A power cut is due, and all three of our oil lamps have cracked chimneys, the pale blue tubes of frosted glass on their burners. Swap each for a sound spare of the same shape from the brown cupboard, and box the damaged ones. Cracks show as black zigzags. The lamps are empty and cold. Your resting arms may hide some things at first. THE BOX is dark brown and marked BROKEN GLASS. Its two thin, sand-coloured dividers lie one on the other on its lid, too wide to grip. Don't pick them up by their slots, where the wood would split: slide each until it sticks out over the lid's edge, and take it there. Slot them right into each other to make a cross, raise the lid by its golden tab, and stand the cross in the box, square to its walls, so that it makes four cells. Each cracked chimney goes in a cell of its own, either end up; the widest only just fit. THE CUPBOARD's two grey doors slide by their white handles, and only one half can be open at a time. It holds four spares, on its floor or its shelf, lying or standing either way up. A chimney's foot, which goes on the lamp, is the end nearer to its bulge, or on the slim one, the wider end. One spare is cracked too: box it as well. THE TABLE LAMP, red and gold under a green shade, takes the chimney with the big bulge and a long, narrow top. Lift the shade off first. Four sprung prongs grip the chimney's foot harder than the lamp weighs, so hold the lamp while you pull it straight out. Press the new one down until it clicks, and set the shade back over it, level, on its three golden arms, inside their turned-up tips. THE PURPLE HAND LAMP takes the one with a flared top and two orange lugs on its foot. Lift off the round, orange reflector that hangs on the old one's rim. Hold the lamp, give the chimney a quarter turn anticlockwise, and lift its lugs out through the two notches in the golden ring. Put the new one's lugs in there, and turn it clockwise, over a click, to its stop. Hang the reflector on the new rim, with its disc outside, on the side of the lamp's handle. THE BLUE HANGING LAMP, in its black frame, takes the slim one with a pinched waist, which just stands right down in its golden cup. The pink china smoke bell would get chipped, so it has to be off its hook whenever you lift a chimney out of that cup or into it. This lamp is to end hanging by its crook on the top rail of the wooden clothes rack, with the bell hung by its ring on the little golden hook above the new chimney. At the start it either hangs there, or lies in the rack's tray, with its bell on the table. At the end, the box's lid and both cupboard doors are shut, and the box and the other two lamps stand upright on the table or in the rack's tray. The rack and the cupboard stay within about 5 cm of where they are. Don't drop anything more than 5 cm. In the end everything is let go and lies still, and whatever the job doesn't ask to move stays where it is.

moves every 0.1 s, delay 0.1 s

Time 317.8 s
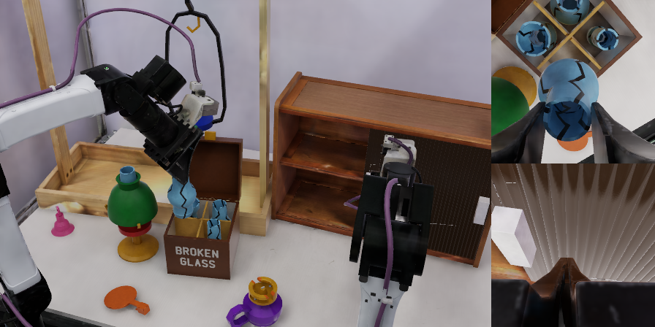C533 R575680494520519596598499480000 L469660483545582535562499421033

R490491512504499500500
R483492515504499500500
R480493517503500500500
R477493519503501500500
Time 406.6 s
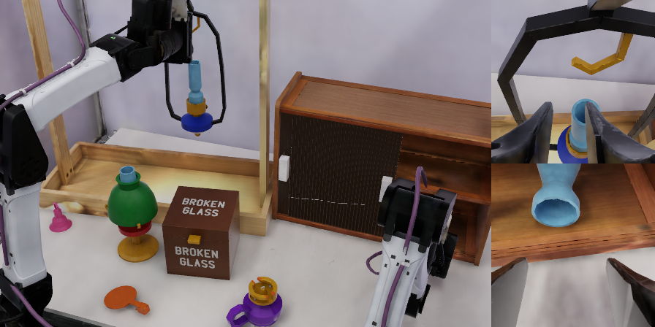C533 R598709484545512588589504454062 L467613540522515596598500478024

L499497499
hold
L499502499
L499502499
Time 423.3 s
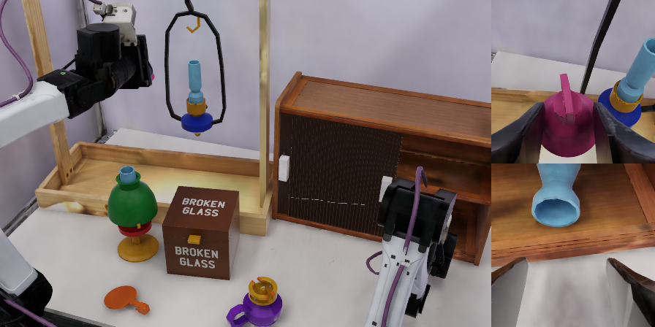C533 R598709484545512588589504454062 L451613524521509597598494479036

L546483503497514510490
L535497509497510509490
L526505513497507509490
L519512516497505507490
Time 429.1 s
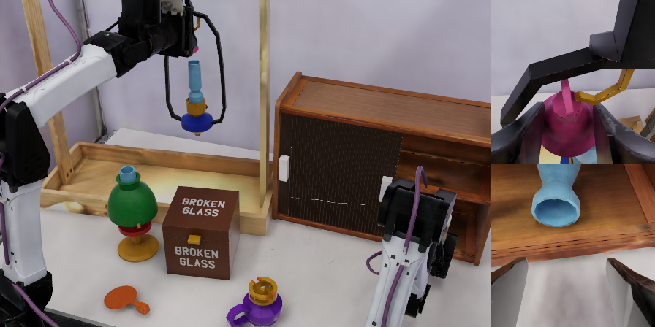C533 R598709484545512588589504454062 L468612544534511593594502465036

L508505499
L509505498
L509504498
L508503498
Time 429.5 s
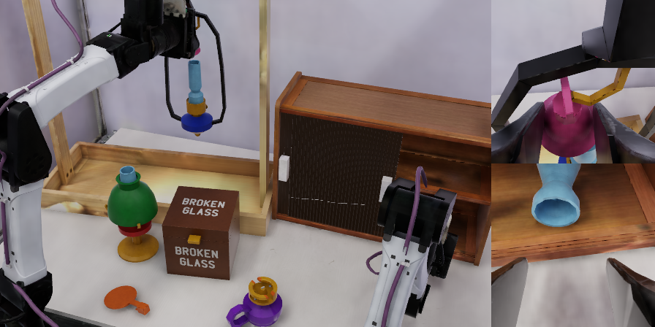C533 R598709484545512588589504454062 L470613545535512593593502465036

L507502498
L507503498
L507504498
L506505498
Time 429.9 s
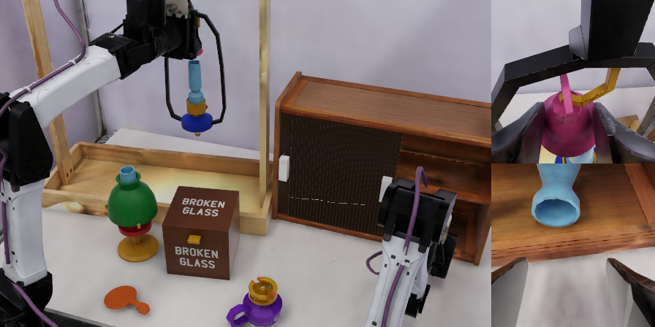C533 R598709484545512588589504454062 L471613544535512593593502464036

L506506498
L506506498
L506506498
L506506498
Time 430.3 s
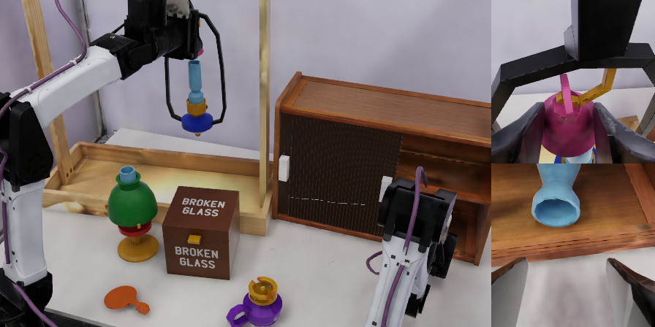C533 R598709484545512588589504454062 L471613544535512593594502465036

L505506498
L505506498
L505506498
L503505499
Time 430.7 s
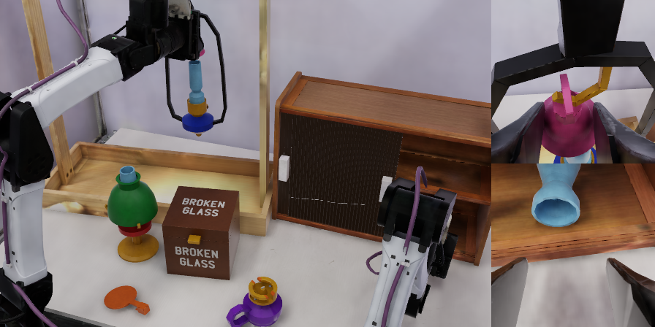C533 R598709484545512588589504454062 L472614544535512593594502465036

L501504500
L499503500
L499503501
L499502500
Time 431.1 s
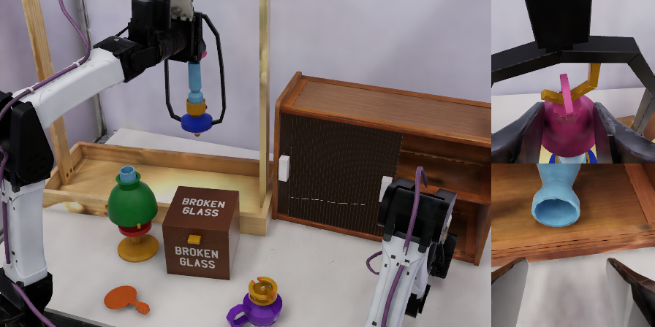C533 R598709484545512588589504454062 L473614544535512593593503465036

hold
hold
R499500503501500500508 L499500500499500500529
R499500507501500500508 L499500500499500500529
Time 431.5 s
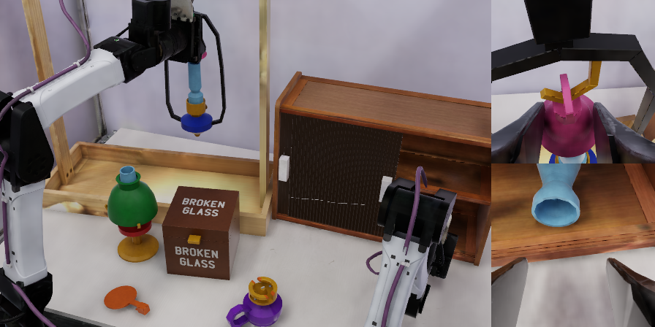C533 R598709484545512588589504454067 L473614544535512593594503465051

R500500511502500499506 L499500500499500500524
R501499514503501499500
R501499517504501498500
R501497518505501498500
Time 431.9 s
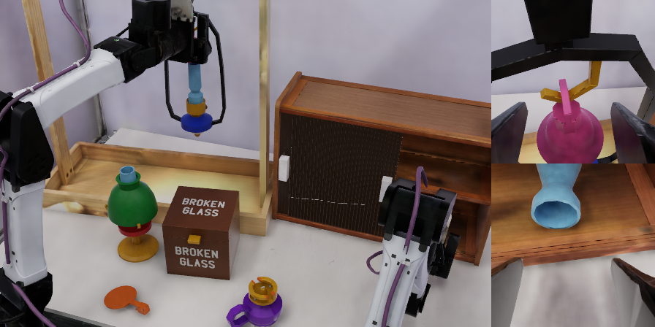C533 R598710486545512589589503454070 L473615544535512593594503465064

R502496517506501498500 L498499496
R504495517506501498500 L496497491
R505494516505501498500 L494496486
R505494516505501498500 L492495482
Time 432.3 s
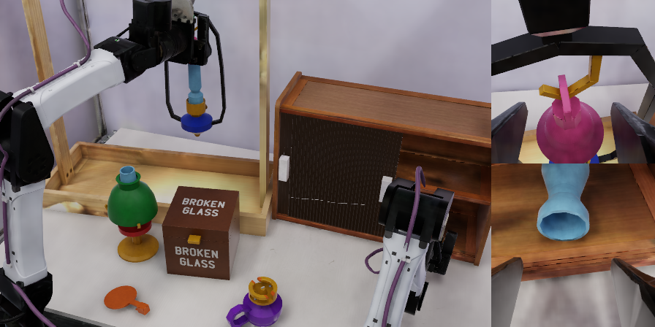C533 R599710490545508589589503455070 L472616543534514593594503465064

R505495515505501498500 L491493477
R505497515505501498500 L490488473
R505499514504501498500 L488485469502500498500
R505498514504501498500 L486487467
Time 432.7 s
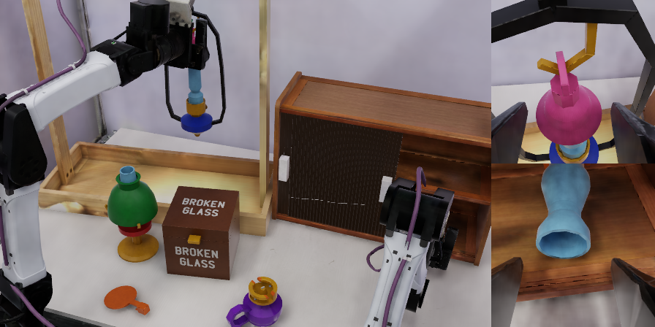C533 R601710493545505589589503455070 L471616539535514593593504464064

R505496514504501498500 L485489464
R505497514504501498500 L484492462
R505498514503501499500 L490501458500502499500
R505499513 L495510456499504499500
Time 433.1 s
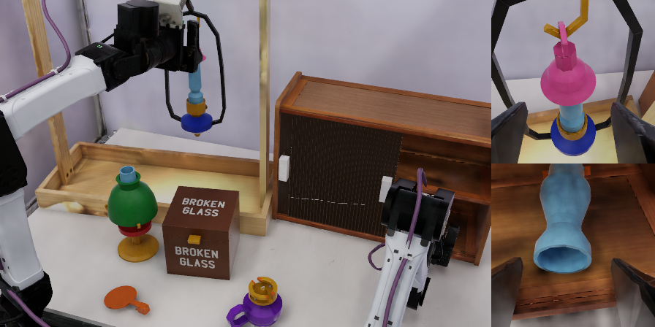C533 R603710496545503589589504455070 L468614529536513592593504464064

R504499511 L502519456498505500472
R503501509 L507523458498506500472
R502504508 L509522461498506499480
R502506506 L509521463499507498500
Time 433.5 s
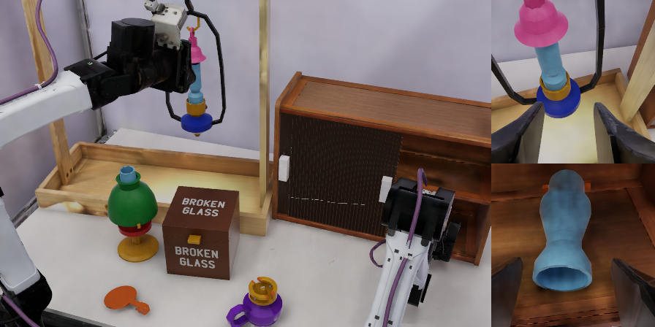C533 R604708499545500589589504455070 L471624514543520588589506455036

R501506505 L508519463499506497500
R500506504 L508517462500506497500
R500506503 L505509473501504496500
R500506503 L505510473501504496500
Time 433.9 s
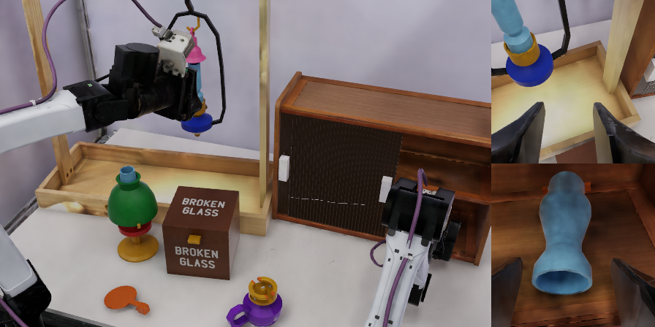C533 R604708499545500589589504455070 L474631503549523584585506448036

R500505503 L505513473500504496500
R500505503 L508519465499506497500
R499503502 L507512472499505496500
R499502501 L506512474500504496500
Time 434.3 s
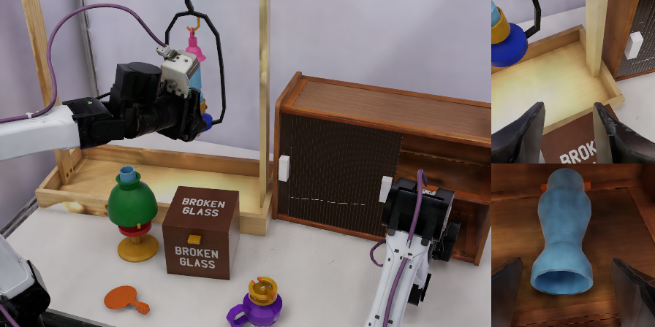C533 R604710500546501589589504454070 L477638494555525580581506442036

L506513473499504496500
L508520466499505497500
L506514473499504497500
L505514475499503497500
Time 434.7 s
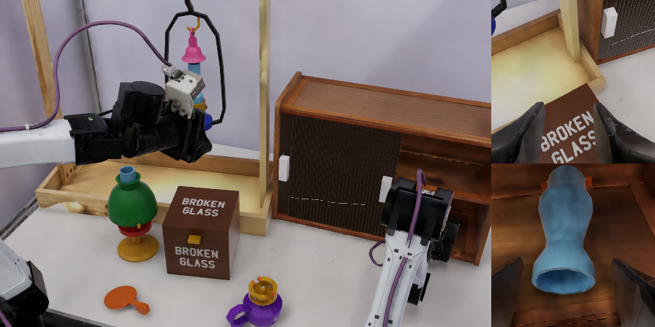C533 R604710500546501589589504454070 L480644485560528575577506437036

L505515474499503496500
L507521467498505497500
L505515474499504497500
L505514476499503496500
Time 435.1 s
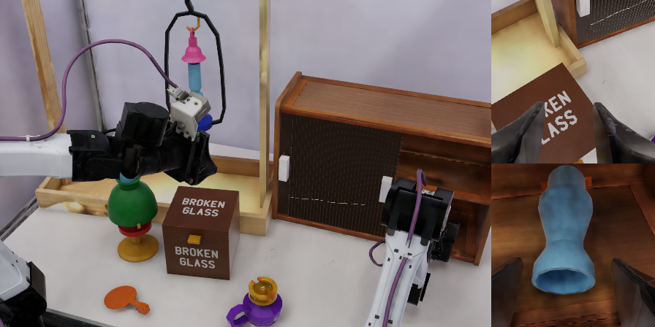C533 R604710500546501589589504454070 L483651476564530571573506432036

L506515475499503496500
L508521467498505497500
L505516474498504497500
L505515476498503496500
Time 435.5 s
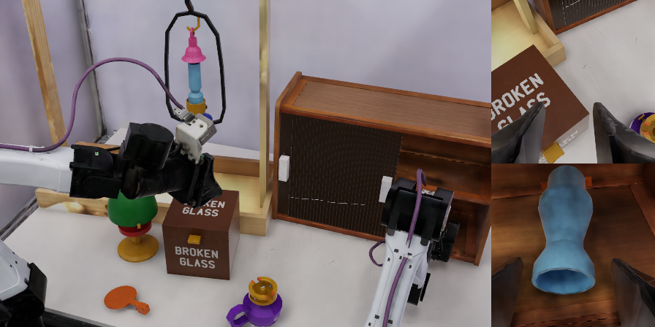C533 R604710500546501589589504454070 L486657467568532566568506427036

L506516475498503496500
L508522467497505497500
L506518475498503498500
R500499500500500499460 L506520476497503498500
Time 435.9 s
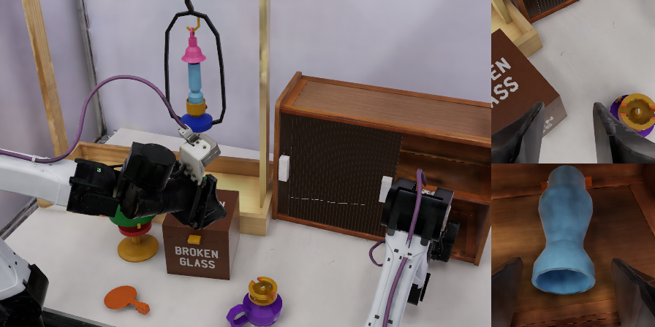C533 R604710500546501589589504454064 L488662457573533560563503422036

R500499500500500499460 L507523475497503498500
R500500500500500500464 L509529468497505499500
R500500500500500500480 L507523475498503499500
R500500500500500500480 L507522476498503499500
